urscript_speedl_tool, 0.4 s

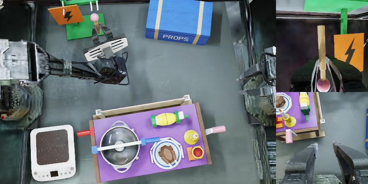R 277 677 163, -70 71 -3, -5 -1 100, 28. L -152 827 417, -38 29 88, -92 -1 -40, 12. Camera 949, -1 98 21, 100 1 0

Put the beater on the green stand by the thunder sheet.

speedl(in_tool([0.000, 0.000, 0.000, 0.00, 0.00, 0.00]), a=5) # right
rq_move(142) # right
speedl(in_tool([-0.004, -0.009, 0.004, 0.00, 0.00, 0.00]), a=5) # left
rq_move(255) # left
